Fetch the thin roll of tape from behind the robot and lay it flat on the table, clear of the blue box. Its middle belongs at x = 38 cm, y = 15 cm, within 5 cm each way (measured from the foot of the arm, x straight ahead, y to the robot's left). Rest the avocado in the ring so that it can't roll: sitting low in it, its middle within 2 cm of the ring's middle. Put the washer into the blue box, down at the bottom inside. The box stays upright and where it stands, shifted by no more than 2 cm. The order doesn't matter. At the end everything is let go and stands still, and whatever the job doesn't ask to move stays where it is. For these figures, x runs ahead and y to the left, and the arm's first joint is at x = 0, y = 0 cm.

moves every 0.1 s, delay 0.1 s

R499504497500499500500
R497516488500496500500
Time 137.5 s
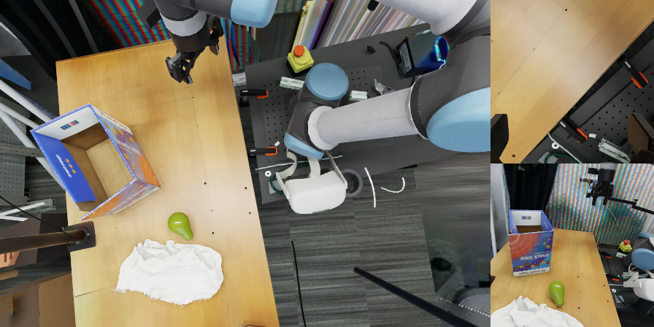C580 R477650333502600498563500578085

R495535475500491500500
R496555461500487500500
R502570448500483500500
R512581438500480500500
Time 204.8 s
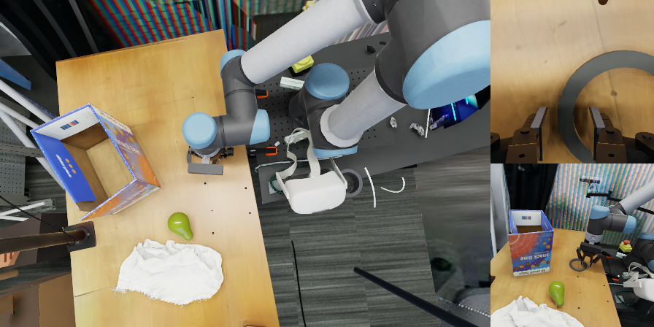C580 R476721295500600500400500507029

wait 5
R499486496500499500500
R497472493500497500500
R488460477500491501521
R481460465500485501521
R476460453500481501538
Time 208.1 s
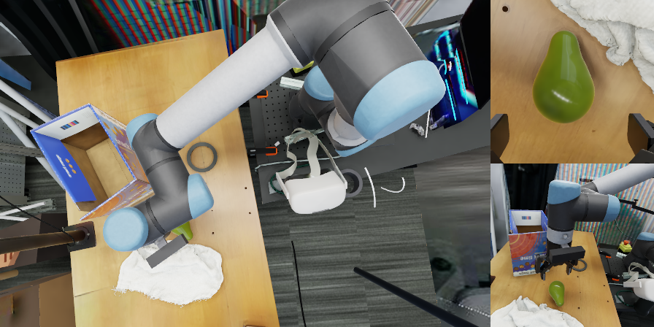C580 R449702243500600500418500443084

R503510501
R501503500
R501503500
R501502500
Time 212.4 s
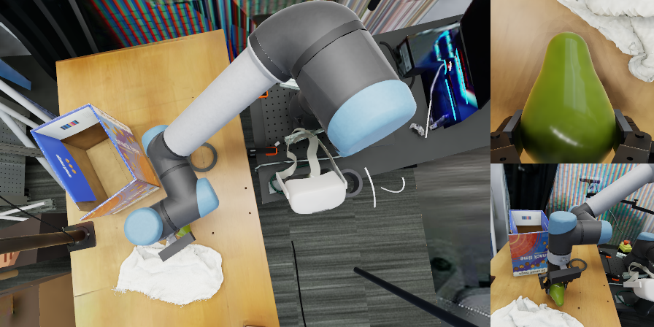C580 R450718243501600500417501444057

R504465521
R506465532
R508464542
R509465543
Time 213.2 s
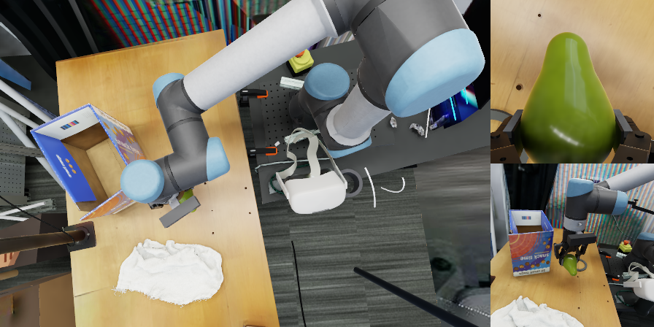C580 R457695267501600500417501444057

R499498502
R499499502
R499499501
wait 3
R500503517
R504511548
R507514560
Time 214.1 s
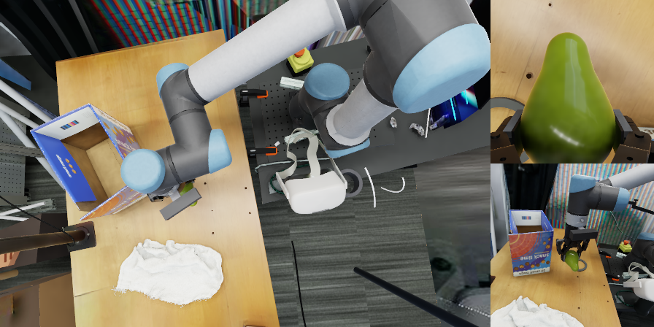C580 R457697274501600500417500444057

R506510540
R502503512
hold
hold
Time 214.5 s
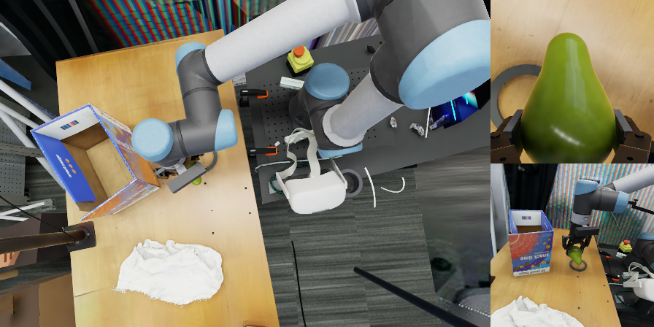C580 R459699284500600500417500444057

hold
R502512509
R508538529
R517559547
R519555544
R512529524
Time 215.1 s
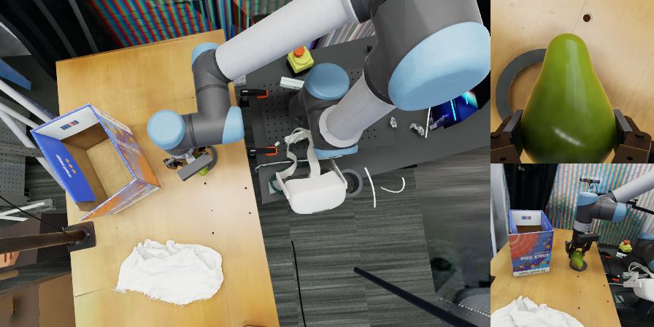C580 R464715296500600500417500444057

R504509507
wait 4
R499502500
R498504499
R498504499500500500521
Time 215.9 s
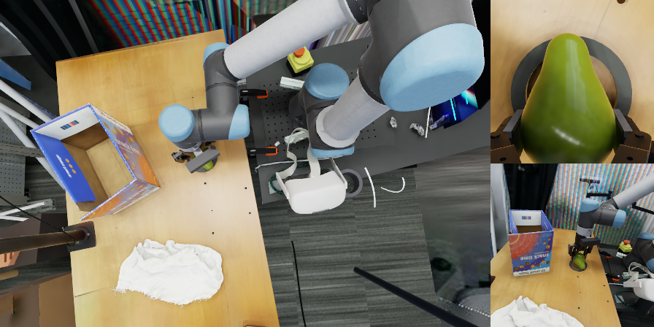C580 R465717298500600500417500444057

R499502499500500500521
R500500499500500500521
R501500500500500500516
R500500500
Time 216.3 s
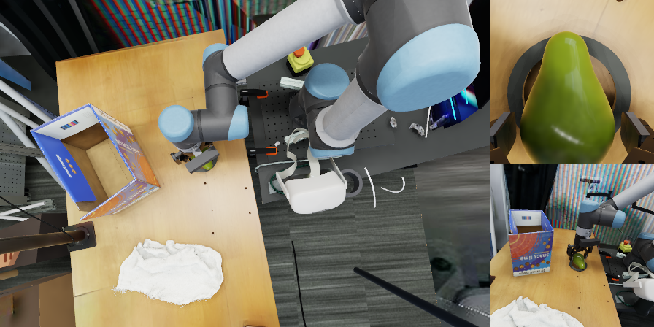C580 R464718298500600500417500444078

hold
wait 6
R500485499
R500471499
R502451500
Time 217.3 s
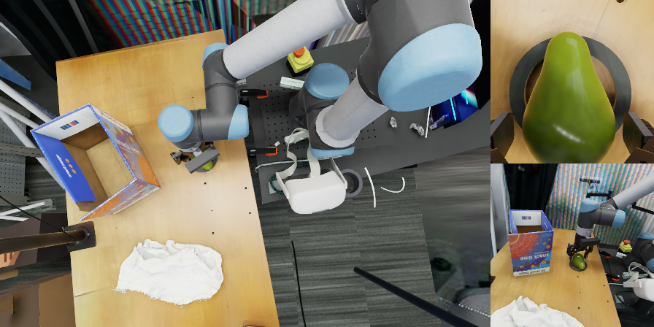C580 R464715298500600500417500444078

R503444501
R509438502500500501507
R513438504500500501507
R517438505500500500507
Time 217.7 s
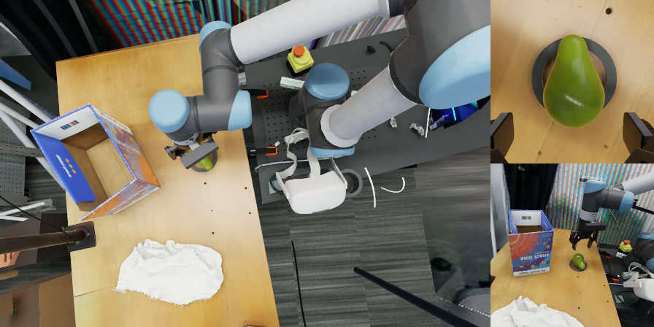C580 R467696298500600500417500444081

R517438505
R511461503
R504482502
hold
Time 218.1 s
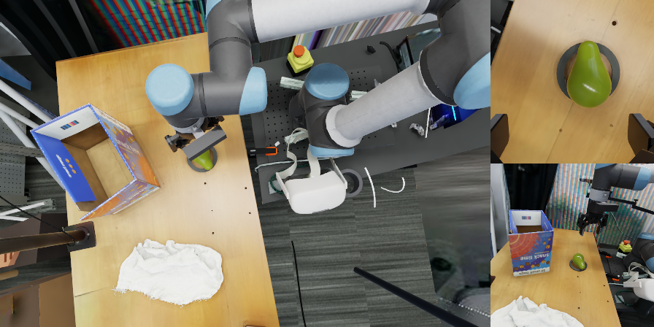C580 R472678299501600500417501444085

hold
hold
hold
hold
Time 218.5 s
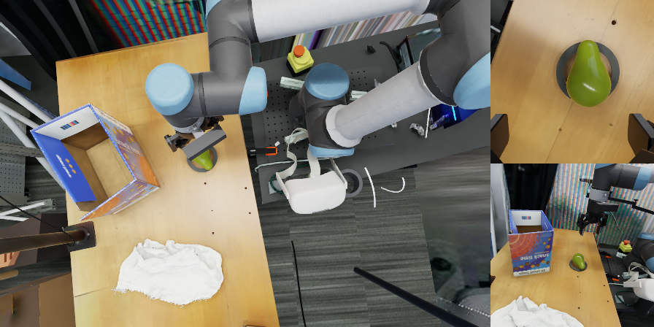C580 R472678299500600500417500444085

hold
hold
hold
hold
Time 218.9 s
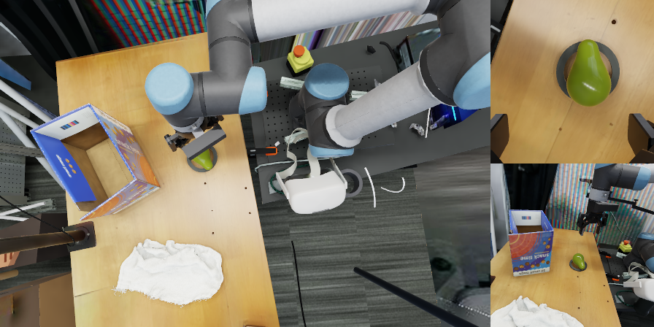C580 R472678299500600500417500444085

hold
hold
hold
hold
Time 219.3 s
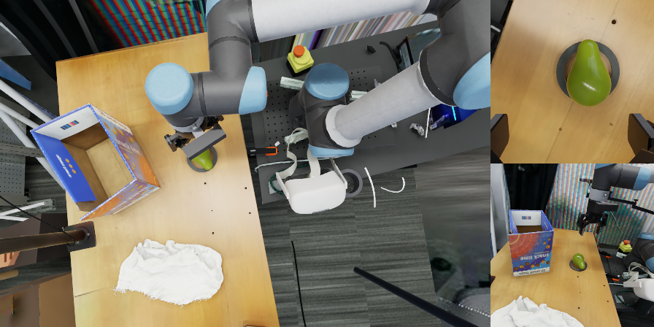C580 R472678299500600500417500444085

done
